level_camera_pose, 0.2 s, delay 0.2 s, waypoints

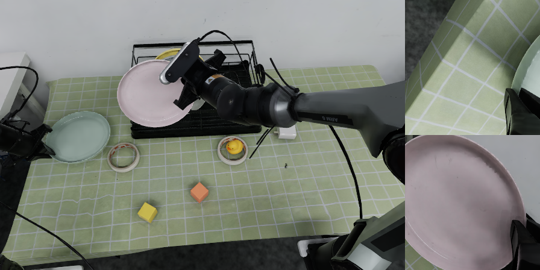R -34 428 434, -46 44 77, 64 -44 63, 4. L -426 655 342, 25 94 21, 70 -33 64, 4. Camera 702, 1 85 53, 100 -1 0
R491607358454544577564456563004 L393664335525594521570467564004

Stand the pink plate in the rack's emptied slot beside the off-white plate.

R500598366471520594559426534000 L393664335525595522570467563000
